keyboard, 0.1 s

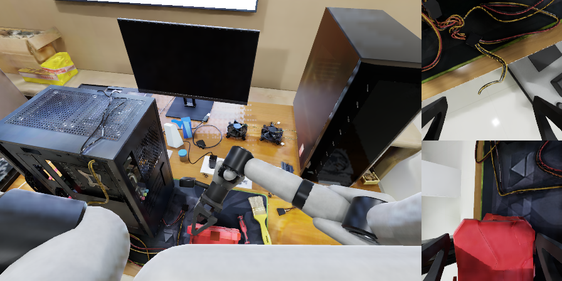R -37 606 249, -50 64 -58, 9 71 70, 90. L -340 597 122, 29 86 41, 82 0 -58, 88. Base. Camera 689, 0 72 70, 100 0 0

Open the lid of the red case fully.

R> d1 r1 w2 i4 l1 L> z2
